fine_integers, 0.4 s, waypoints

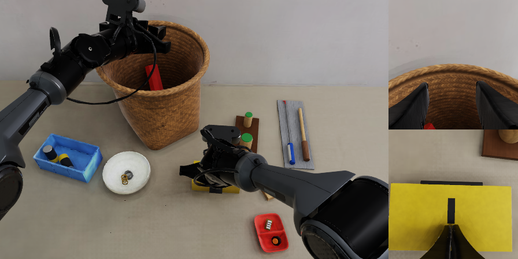R 380 -73 52, 40 -2 -92, -6 -100 0, 0. L 607 76 299, 85 -44 -30, -46 -89 2, 42. Camera -15 -27 723, 63 1 -78, 2 -100 0
38028,-7300,5233,30629,-972,6336,0,60675,7567,29940,22559,-5248,16491,4198

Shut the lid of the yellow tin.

37941,-7443,6990,30664,-953,6333,0,59555,8686,31249,22539,-5097,16604,4342
